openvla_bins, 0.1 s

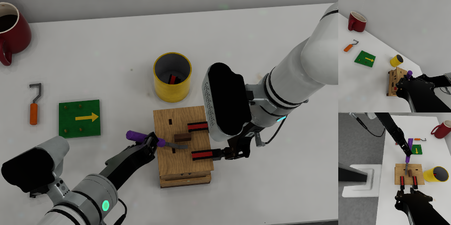R 95 53 722, -26 40 88, -10 -92 39, 30. L -37 47 672, 43 -43 79, 74 -33 -59, 14. Camera 795, 0 -39 -92

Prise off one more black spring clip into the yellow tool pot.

128 126 125 128 128 128 124 128 126 123 128 128 129 0
